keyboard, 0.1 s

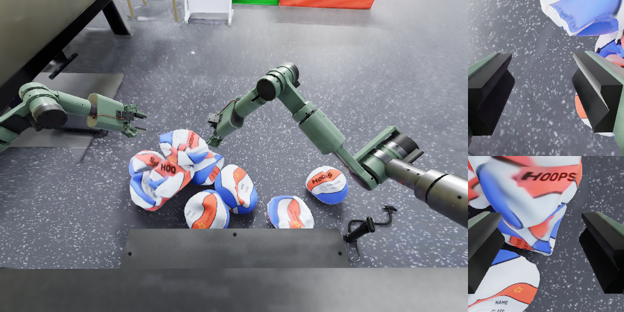R -80 595 528, -48 82 31, 21 -24 95, 54. L -340 597 580, 36 79 49, 1 53 -85, 41. Base. Camera 927, 0 81 59, 100 0 0

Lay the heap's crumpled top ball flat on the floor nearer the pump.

R> f3 w1 x1 L> f3 z2
